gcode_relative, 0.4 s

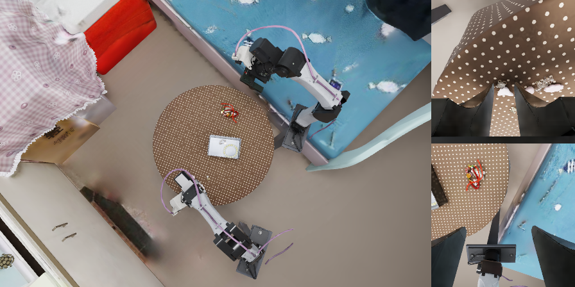R 279 -354 307, 48 2 -88, 1 -100 -1, 87. L 335 145 17, 9 14 -99, 84 -54 0, 27. Camera 272 69 1405, 5 -11 -99, -93 -36 -1

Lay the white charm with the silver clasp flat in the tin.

T2 G91 G1 X0.5 Y0.5 Z-0.1 A-0.1 B-0.4 C-0.1 S6.5
